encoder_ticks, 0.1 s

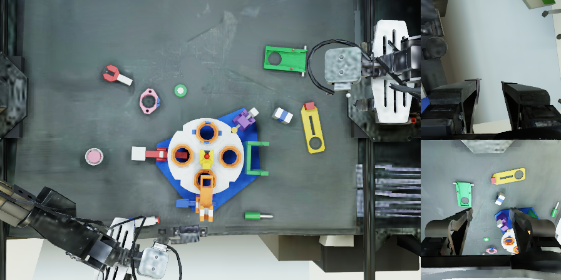R joints 1 -38 32 0 90 2, -6 -292 242, 0 10 -100, -100 1 0, 57. L joints -42 18 15 -23 28 -18, -367 128 77, -47 -24 -85, -88 19 43, 25. Camera -122 0 852, 3 -6 -100, 0 -100 6
2055,1611,2407,2053,3073,2071,57,1570,2254,2218,1787,2371,1847,25

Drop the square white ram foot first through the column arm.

2055,1611,2407,2053,3073,2071,58,1560,2259,2173,1916,2505,1697,30
